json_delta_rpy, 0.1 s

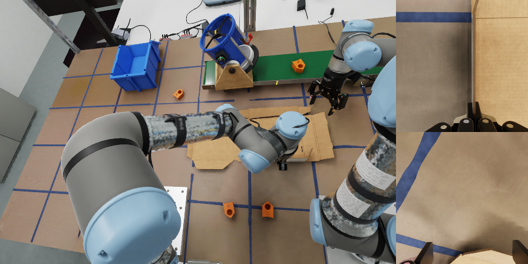R 471 -297 36, -42 12 -90, -77 -57 28, 88. L 250 -116 35, 0 1 -100, 100 3 0, 4. Camera -2 2 859, 40 24 -89, 9 -97 -22

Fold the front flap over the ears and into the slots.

{"right": {"position": {"x": -0.5, "y": 0.3, "z": -3.7}, "rotation": {"roll": 1.7, "pitch": -1.3, "yaw": -0.1}}, "left": {"grip": 0.00}}
